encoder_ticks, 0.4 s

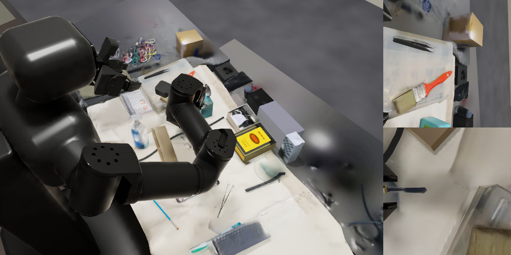R joints -58 -19 85 -95 13 54 74, 420 6 6, -3 10 -99, 94 35 0, 24. L joints 24 12 14 -162 32 83 8, 365 225 136, 82 -13 -55, -16 -99 0, 105. Camera -42 -571 1028, 38 44 -82, 76 -65 0
1391,1834,3017,966,2193,2664,2889,24,2318,2189,2208,210,2412,2990,2139,105

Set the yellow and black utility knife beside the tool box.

1389,1824,3017,948,2192,2676,2891,0,2318,2189,2208,210,2412,2990,2139,105
